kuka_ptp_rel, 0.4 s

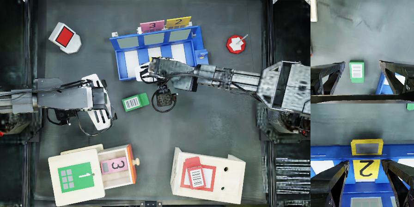R joints -16 27 2 -10 57 -109, 157 -26 27, 16 2 -99, -15 99 -1, 54. L joints 6 -1 25 1 64 167, 35 134 103, 0 0 -100, 95 31 0, 63. Camera -1 1 853, 5 -2 -100, 0 -100 2

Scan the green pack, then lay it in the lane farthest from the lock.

R: PTP_REL {A1 -2.84, A2 -5.09, A3 -2.28, A4 7.70, A5 5.94, A6 -6.70}
R: GRIP(62.5)
L: PTP_REL {A1 0.00, A2 3.51, A3 -3.90, A4 0.10, A5 0.38, A6 -0.04}
L: GRIP(63.0)
